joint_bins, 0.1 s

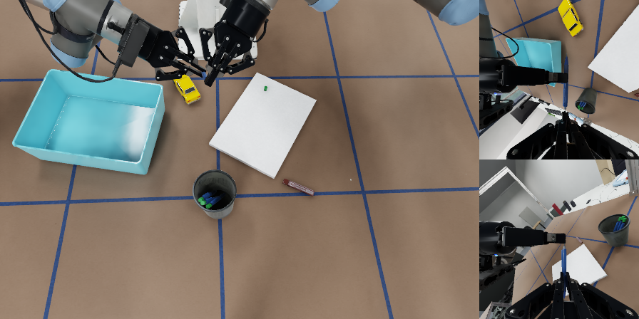R joints 26 -72 104 -17 101 61, 362 -46 228, 21 84 -49, 55 -52 -65, 9. L joints -21 -125 -112 -119 -78 106, 429 -22 280, 55 -52 -66, 21 84 -49, 3. Camera 847 -9 802, -41 7 -91, 6 100 5

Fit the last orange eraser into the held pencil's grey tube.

128 128 128 128 128 128 1 128 128 128 128 128 128 1
